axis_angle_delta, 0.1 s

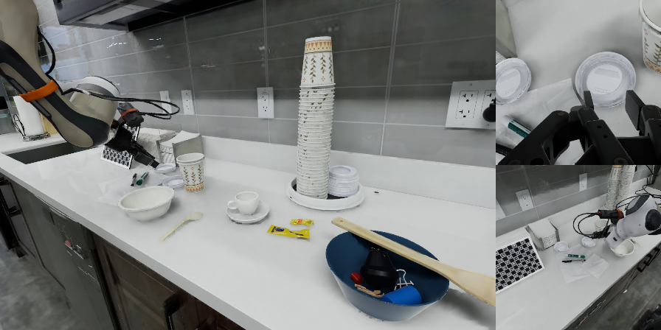R 606 197 113, 71 -1 -71, -29 -92 -27, 37. Camera 146 -567 361, 75 58 -33, 59 -80 -6

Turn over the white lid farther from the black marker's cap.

position: -0.2 0.4 -0.8; rotation: -0.52 -0.19 0.83 5.1; gripper: 3.6
